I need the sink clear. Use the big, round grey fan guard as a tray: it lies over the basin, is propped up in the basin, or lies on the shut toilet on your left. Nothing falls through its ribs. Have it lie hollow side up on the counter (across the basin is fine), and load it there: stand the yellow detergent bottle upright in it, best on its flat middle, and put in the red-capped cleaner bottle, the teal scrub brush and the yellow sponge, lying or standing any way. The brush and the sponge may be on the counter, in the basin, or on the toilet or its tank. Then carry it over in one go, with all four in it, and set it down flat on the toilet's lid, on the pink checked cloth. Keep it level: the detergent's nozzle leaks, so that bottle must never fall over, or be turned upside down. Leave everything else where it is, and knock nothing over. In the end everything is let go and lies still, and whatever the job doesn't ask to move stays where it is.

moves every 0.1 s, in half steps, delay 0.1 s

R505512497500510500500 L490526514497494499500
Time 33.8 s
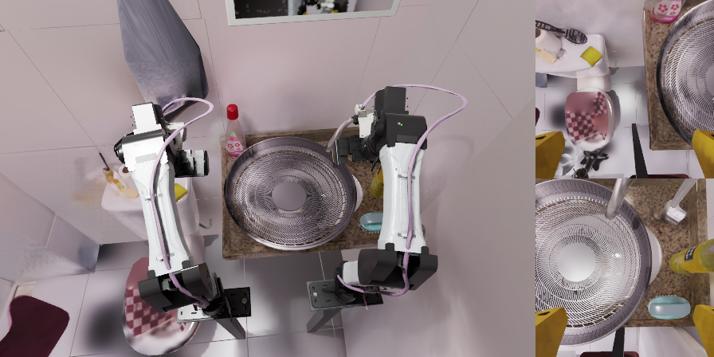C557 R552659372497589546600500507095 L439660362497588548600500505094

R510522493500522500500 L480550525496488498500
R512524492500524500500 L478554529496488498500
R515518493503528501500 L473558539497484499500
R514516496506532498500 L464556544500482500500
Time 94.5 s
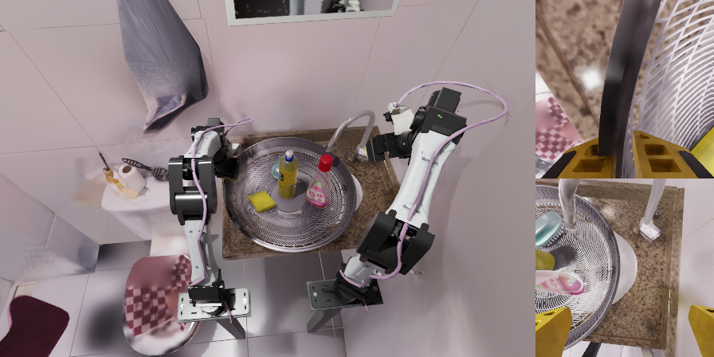C557 R573662379490585551598500519087 L462725396522597507595480476007

L522496500500502486493
L522498500500502486493
L522496500500502486493
L522498500500502486493
L522496500500502486493
L522496500500502486493
L521482499499502484493
L519468497499500479493
L517448496498502478493
L513436491496500476493
L496438479498496475493
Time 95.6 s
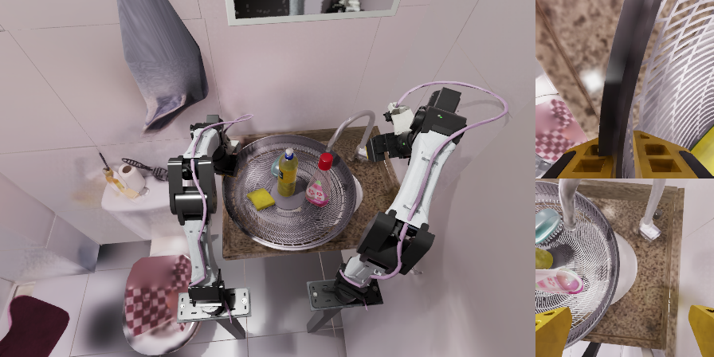C557 R573662379490585551598500519087 L462721397522597509595480475008

L483446463498492475493
L475464447498486475493
L475484433497482473493
L480502420494480473493
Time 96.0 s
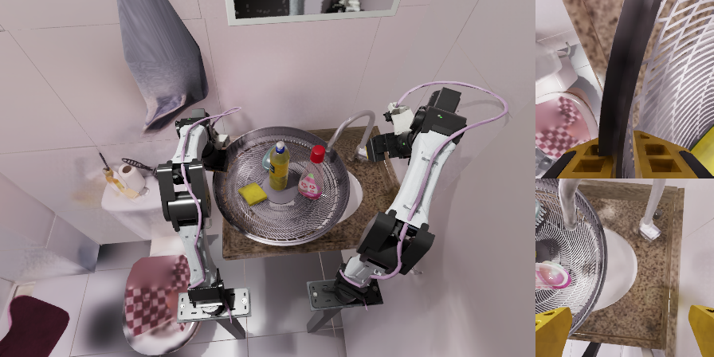C557 R573662379490585551598500519087 L453713395522597514596481480008

L481510419493478474493
L498508442495484474493
L499498446498482475493
L496494443501480476493
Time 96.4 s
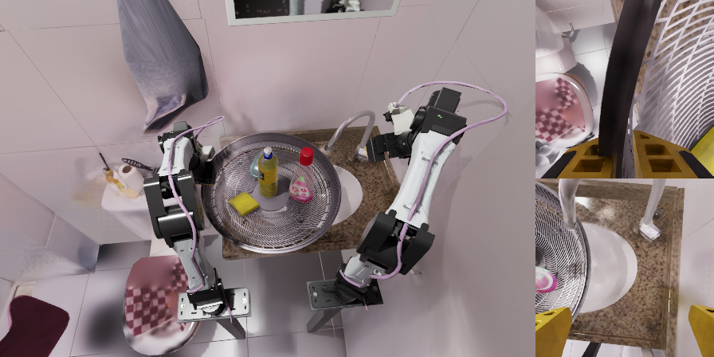C557 R573662379490585551598500519087 L445713383521597513598480491008

L500496445500480474493
L499494436498478475493
L500492433497476473493
L510498441497480473493
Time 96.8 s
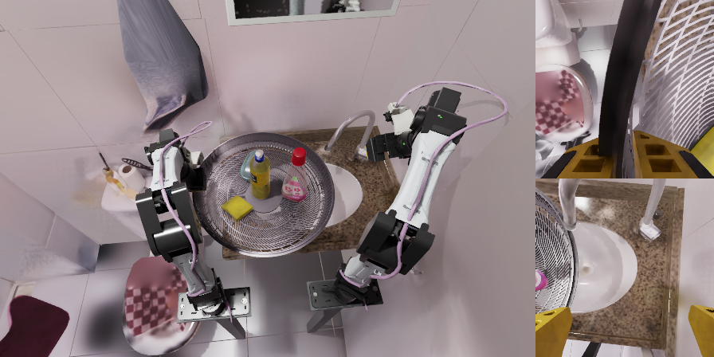C557 R573662379490585551598500519087 L438710375519597518598481500008

L506494436496476472493
L507492434496472472493
L512496442496476472493
L512490437496472472493
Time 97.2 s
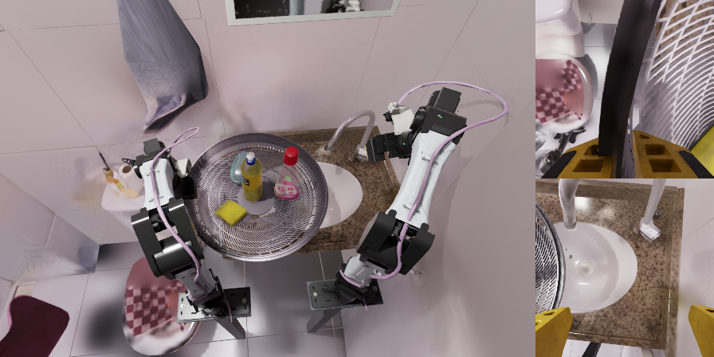C557 R573662379490585551598500519087 L432707365516596521598481511008

L511488436496468472493
L516496447495472470493
L511494443497468469493
L507492445498466471493
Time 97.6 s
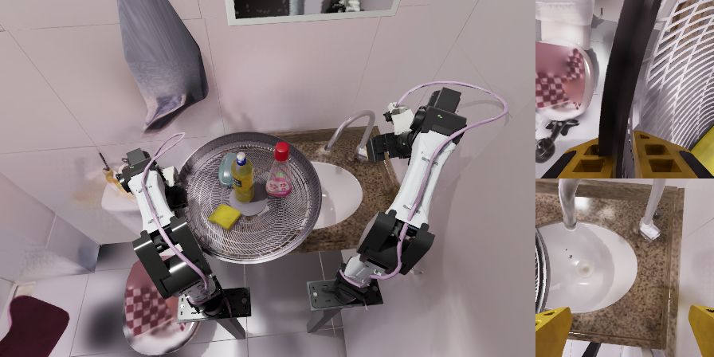C557 R573662379490585551598500519087 L428702356513596524595481524008

L500490438499460469493
L496486438500458471493
L496488446503458472493
L496494453503458472493
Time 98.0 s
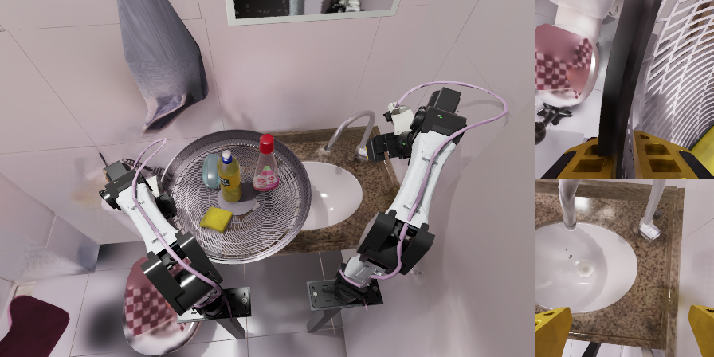C557 R573662379490585551598500519087 L422697345508596527589481542008

L493496457505460471493
L488498460506460472493
L482498464509460473493
L475498469511460476493
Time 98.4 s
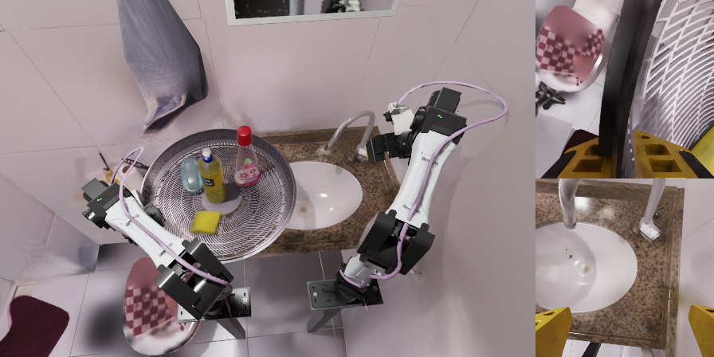C557 R573662379490585551598500519087 L416694334503596527577481560008

L467498474515460479493
L459496477517462482493
L450500478518462484493
L444504479519464485493
